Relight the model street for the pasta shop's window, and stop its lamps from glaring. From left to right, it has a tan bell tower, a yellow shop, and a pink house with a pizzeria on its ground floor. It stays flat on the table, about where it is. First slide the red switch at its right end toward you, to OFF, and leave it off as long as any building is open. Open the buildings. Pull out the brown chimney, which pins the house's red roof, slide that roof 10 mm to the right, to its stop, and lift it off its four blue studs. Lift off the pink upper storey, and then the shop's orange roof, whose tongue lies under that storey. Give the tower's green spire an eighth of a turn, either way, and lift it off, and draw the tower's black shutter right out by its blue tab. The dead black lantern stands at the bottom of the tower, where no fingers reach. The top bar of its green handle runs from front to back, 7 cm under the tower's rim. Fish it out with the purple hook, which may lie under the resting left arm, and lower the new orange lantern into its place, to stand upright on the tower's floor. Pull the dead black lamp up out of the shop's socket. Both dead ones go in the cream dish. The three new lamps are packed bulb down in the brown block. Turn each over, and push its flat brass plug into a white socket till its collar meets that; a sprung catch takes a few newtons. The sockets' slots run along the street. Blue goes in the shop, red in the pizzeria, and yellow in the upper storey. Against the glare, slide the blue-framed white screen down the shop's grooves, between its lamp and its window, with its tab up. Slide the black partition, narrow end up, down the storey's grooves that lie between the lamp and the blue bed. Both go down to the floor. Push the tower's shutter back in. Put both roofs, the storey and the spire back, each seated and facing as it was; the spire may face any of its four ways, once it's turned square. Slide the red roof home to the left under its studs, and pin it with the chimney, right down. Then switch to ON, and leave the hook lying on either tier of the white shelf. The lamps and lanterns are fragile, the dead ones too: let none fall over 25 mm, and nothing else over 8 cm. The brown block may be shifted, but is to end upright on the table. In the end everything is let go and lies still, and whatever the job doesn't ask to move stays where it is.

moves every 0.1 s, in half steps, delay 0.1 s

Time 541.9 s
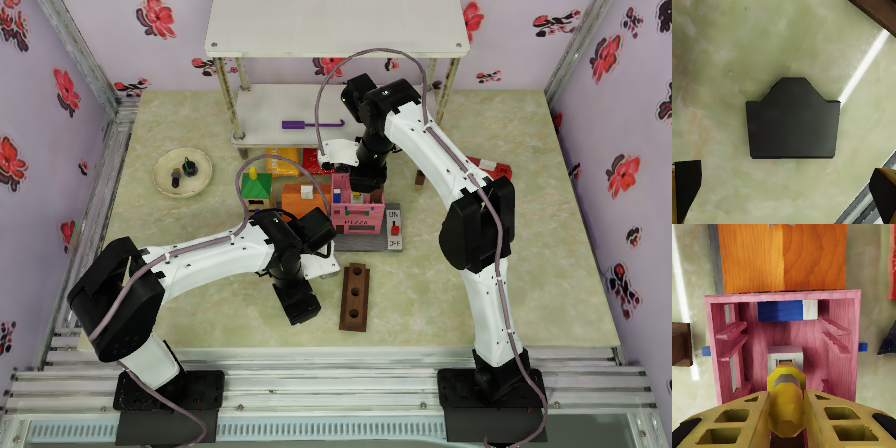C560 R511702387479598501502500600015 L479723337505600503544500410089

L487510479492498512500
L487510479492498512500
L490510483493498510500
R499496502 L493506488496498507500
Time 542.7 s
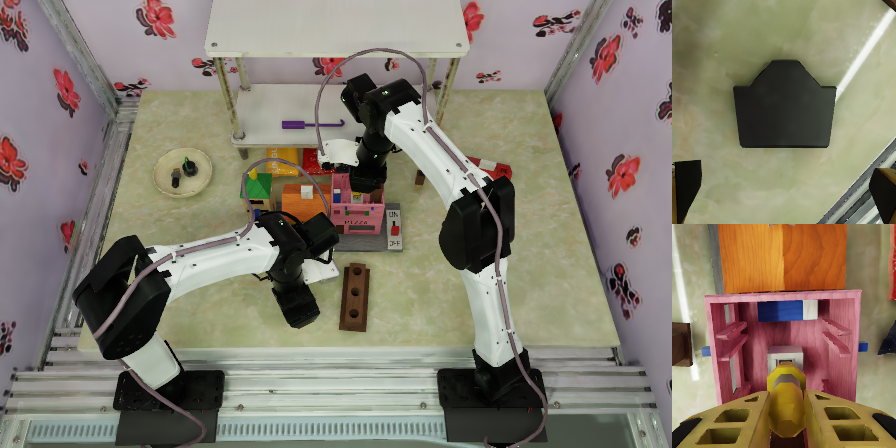C560 R511702387479598500502500600015 L478724334500600500546500411089

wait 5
R503502502500502500490
R508508503498502499490
R508512503
R506516502495502497490
R503520499495502497490
R503522499493502496490
R504518501
R504516501
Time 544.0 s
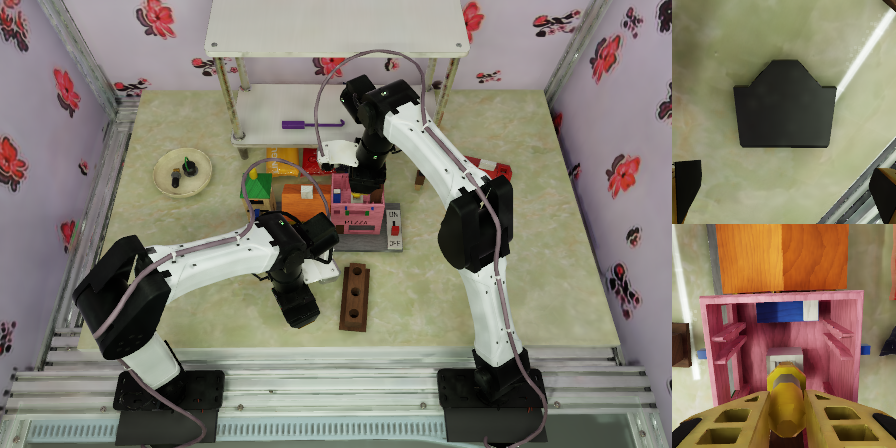C560 R511703387479598500502501600015 L478724334500600500546500411089

R503518502498500499490
R501524503502500501490
R502526501
R503526499
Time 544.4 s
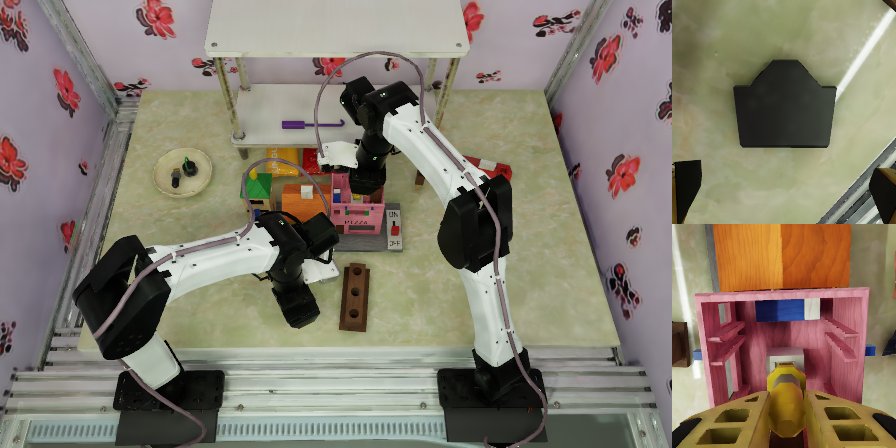C560 R511705387480598499502501600015 L478724334500600500546500411089

R501510503505502503490
R503508499505502503490
R503506499
R503506499
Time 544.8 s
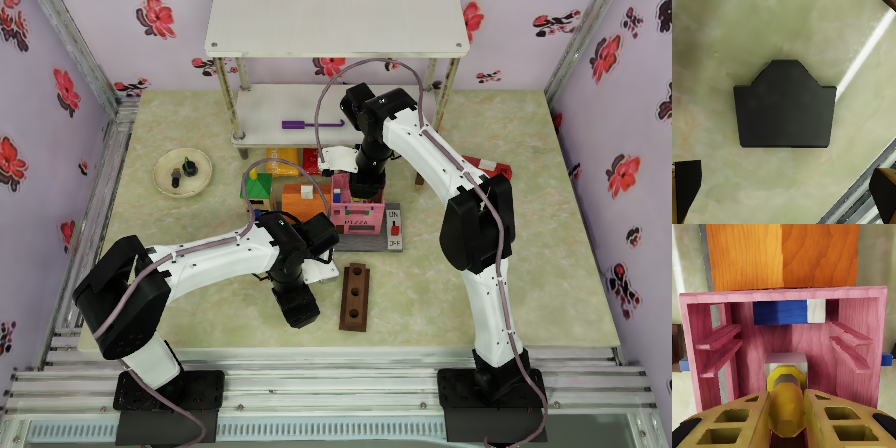C560 R511707387480598500502501600015 L478724334500600500546500411089

R503506499
R503506499
R503506499
R503506499
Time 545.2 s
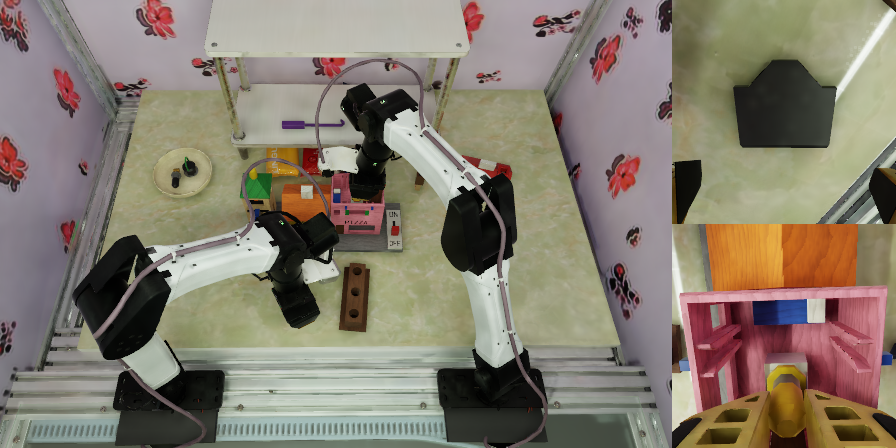C560 R511707387479598501502500600015 L478724334500600500546500411089

R503506499
R503506499
R501510498
R501514498
R501514498
R503514499
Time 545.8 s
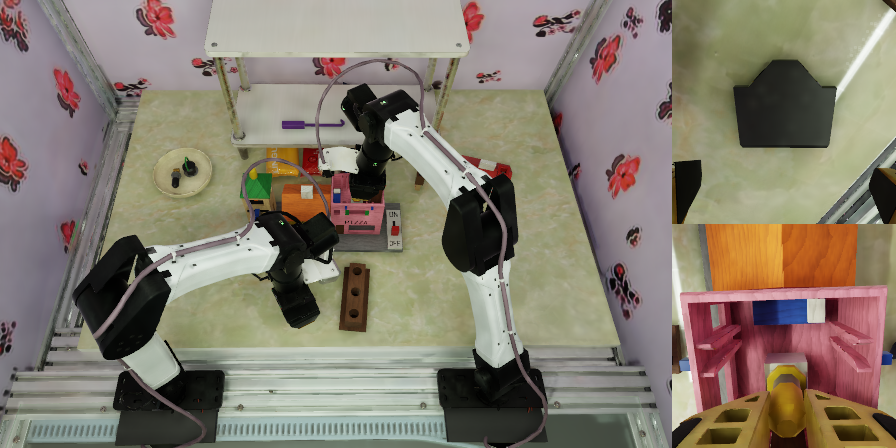C560 R511707387479598501502499600015 L478724334500600500546500411089

R502514501
R502514501
R501514498
R501514498
R501514498
R503514499
R503514499497500501516
R502514501498500499516
R500514500498500499514
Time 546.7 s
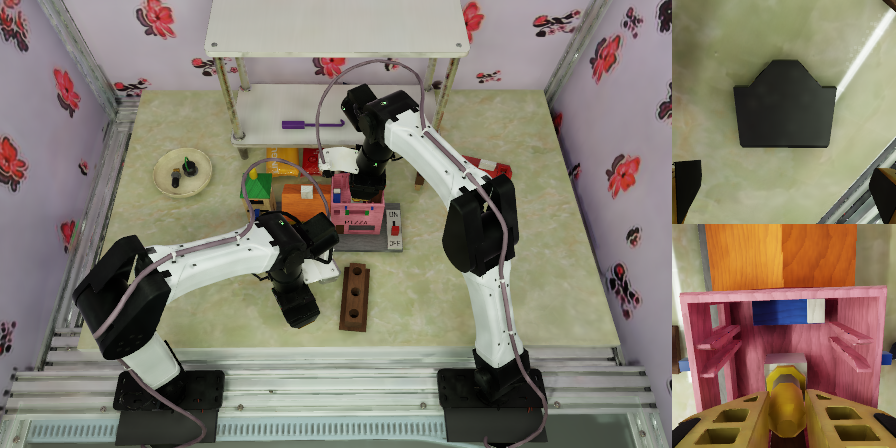C560 R511707387479598501502499600016 L478724334500600500546500411089

R501512498
R503512499
R504510498
R504490498 L500524500
R505470496 L500542500
R505468496 L498546499
R504462493 L493550496
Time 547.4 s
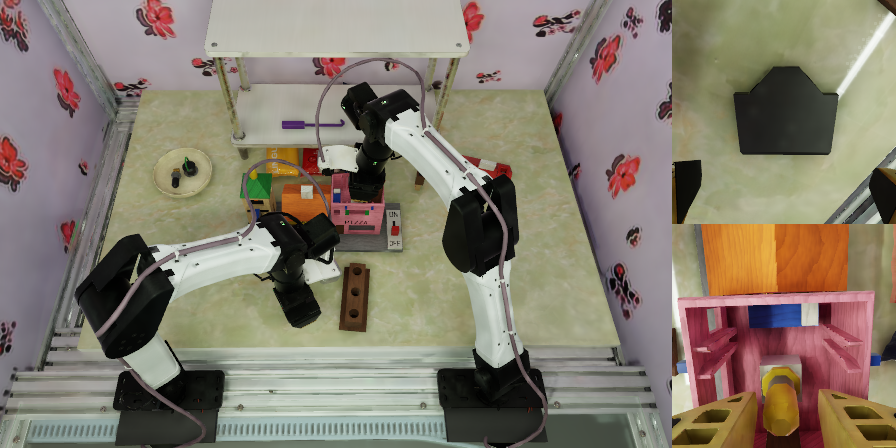C560 R510705388477597504502497600030 L479726335501600500546500411089

R510470485491500496500 L493544496
R511472483489500495500 L495540497
R512478482489500495500 L493538496
R512490479487500494500 L493530496
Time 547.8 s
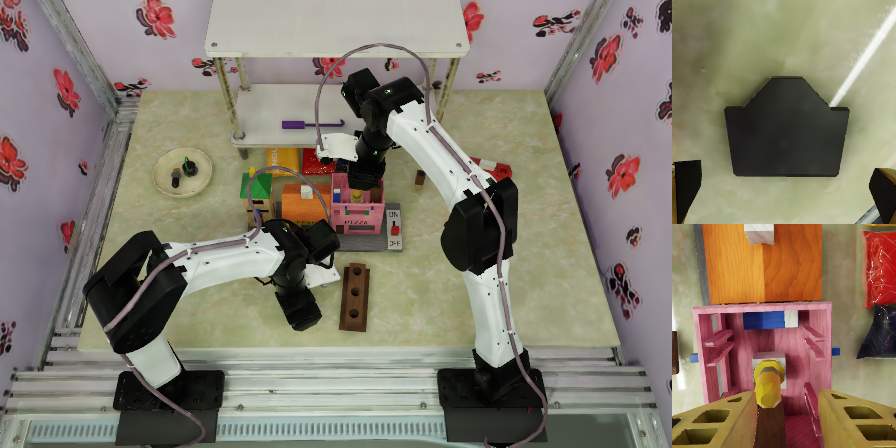C560 R510699390476597507502494600030 L479731335501600500546500411089

R512500479487500494500 L492528494
R511506481487500494500 L492528494
R511508483489500495500 L488532492
R509508487489500495500 L488534492
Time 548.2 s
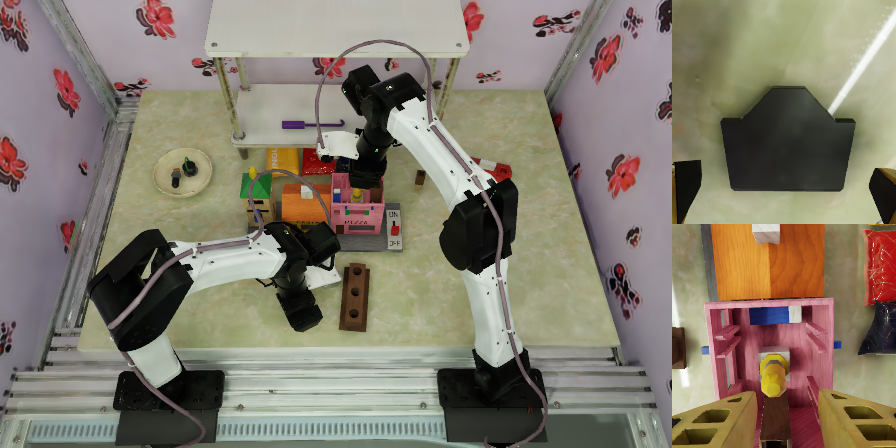C560 R510697389477597505502495600030 L479734335501600501546500411089

R506506487491500496500 L488532492
R507506490492500497500 L488526492
R507504490494500498500 L488520492
R503500495 L488516492
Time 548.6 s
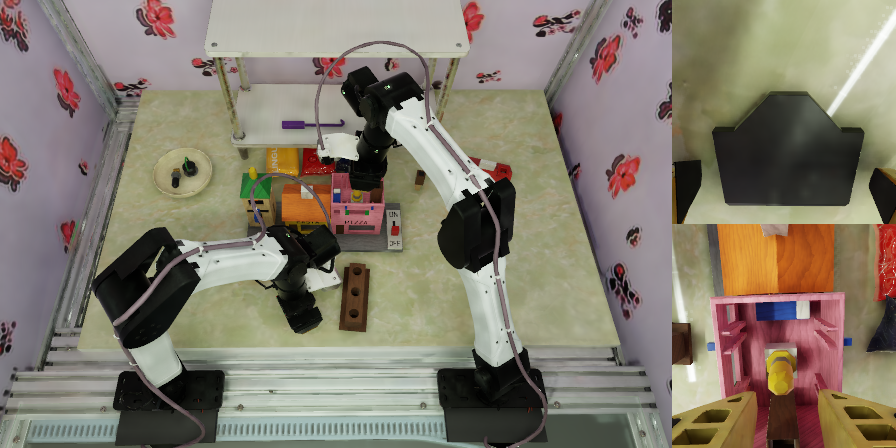C560 R511698388478598502502498600030 L479736335501600501546500411089

L488514492
L488516489
L488512492
L492508494
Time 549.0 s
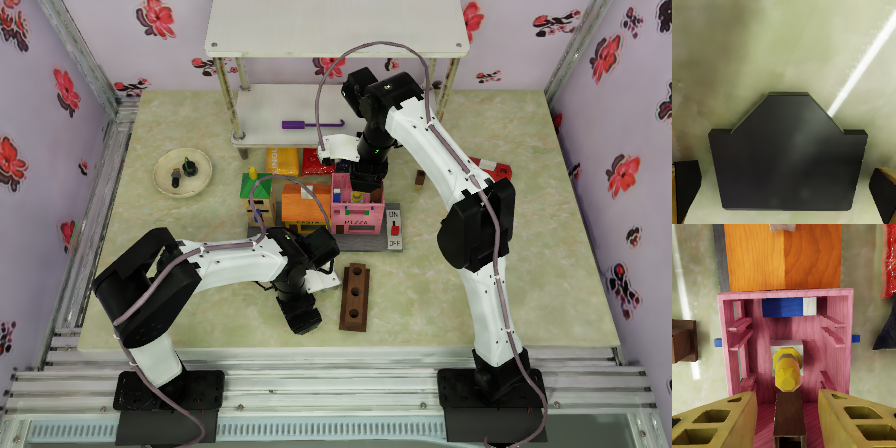C560 R511698387479598501502500600030 L479737335501600501546500411089

L497502498
hold
hold
L497502498500500500460
L497502498500500500460
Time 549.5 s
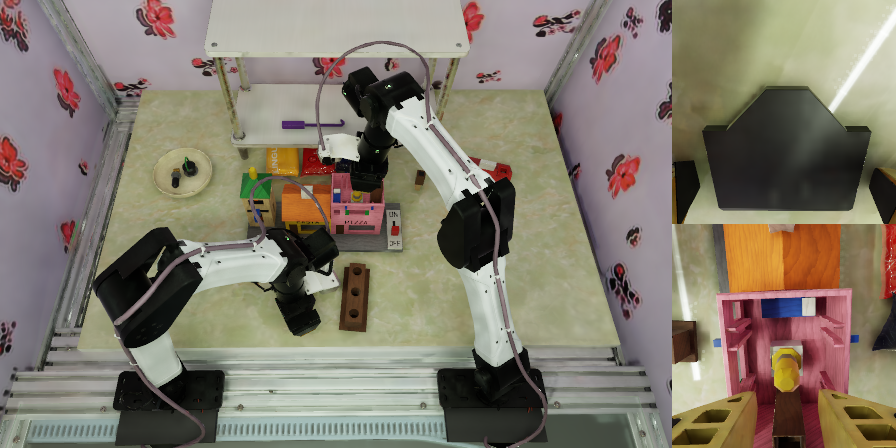C560 R511698387479598501502500600030 L478738334501600500546500411081

L496502499500500500460
L496502499500500500460
L496502499500500500460
L494502498499500502460
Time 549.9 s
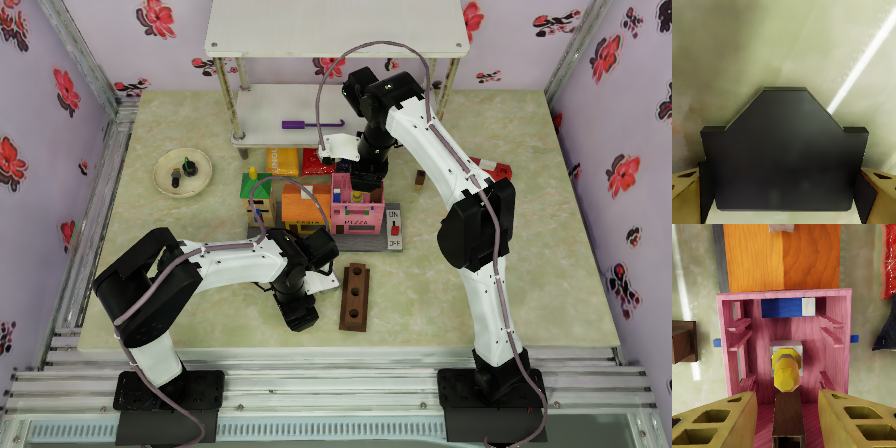C560 R511698387479598501502500600030 L478738334501600500546499411070

L494502498
L494502498
L496502499
L496502499
L496502499
L496502499
L496502499
L496502499
L496476499
L494450498
R497484486499514504500 L505424506506502487490
R492466473499526509500 L516400516511504473490
R492448458495540514500 L532394527518506459490
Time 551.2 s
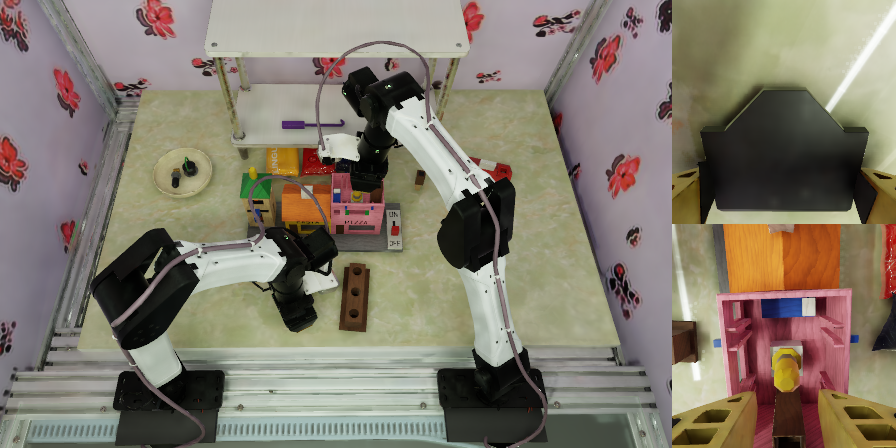C560 R511698387479598500503501600030 L478735334501600500545500411070

R492422448499550519500 L539404531520508453490
R492400444503556524500 L545420530518510449490
R489396442502558526500 L547430530518512445490
R486406442500558524500 L552432530520514441490
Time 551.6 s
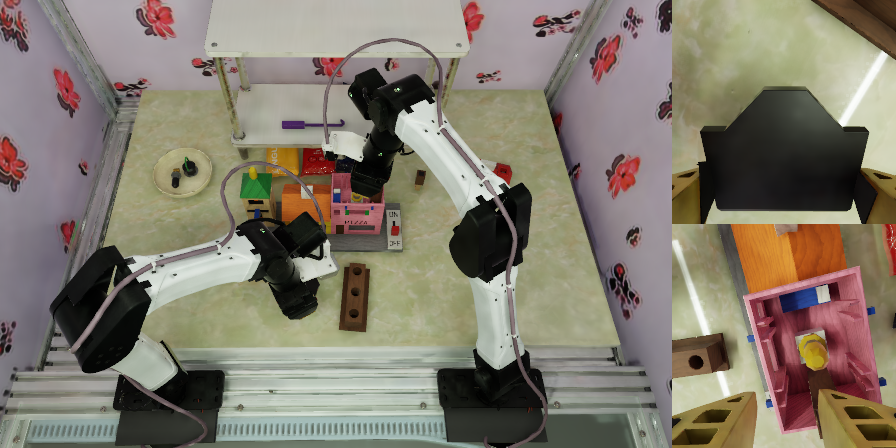C560 R512694382475597501522505597030 L481725338517598509544500410070

R485420444497558522500 L556426531523514438490
R488436443494558523500 L563420535525514435490
R488444443496560524500 L565414537526516433490
R489454444498560525500 L566412538526516433490
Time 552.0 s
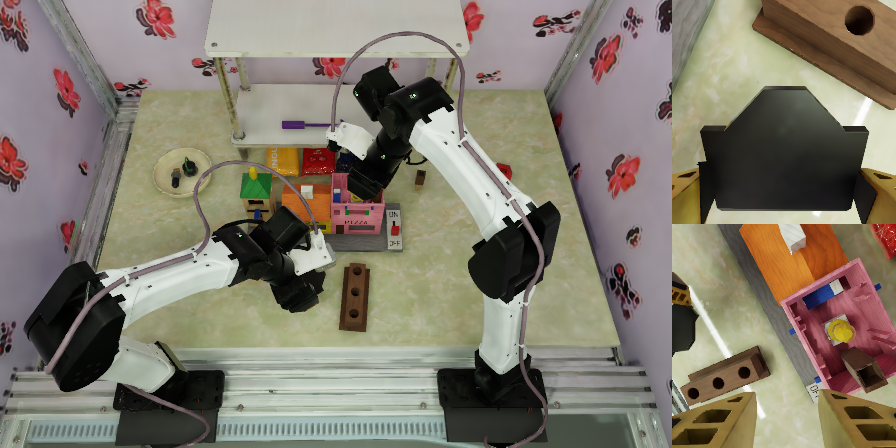C560 R511683373468595506549511587030 L485719341540590515541497409070

R489456449500560524500 L566408538529516433490
R487466455502560526500 L567402536530516431490
R488474461502562526500 L565396537533516430490
R490484462503562524500 L565390537534516429490
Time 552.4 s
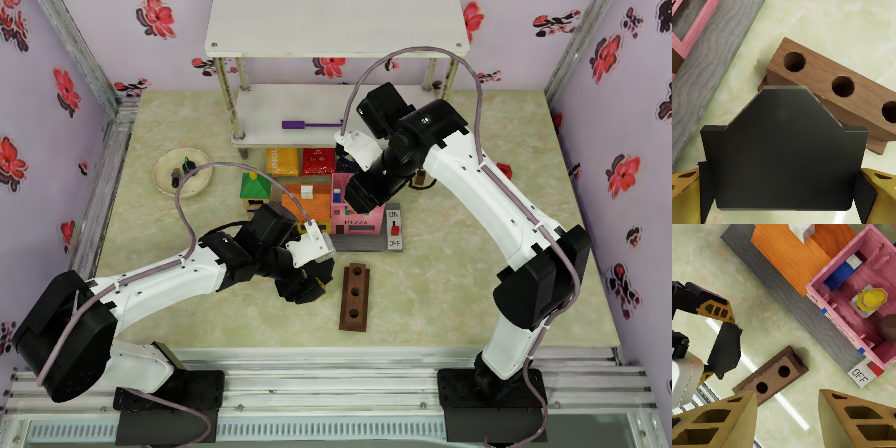C560 R511680363463592511568519571030 L491715345560577520537495407070

R493484468506562523500 L562388537536516430490
R494480484509548518500 L553398529529514443490
R494480491509546518500 L547398527527512446490
R496482495510542517500 L542404524525512449490
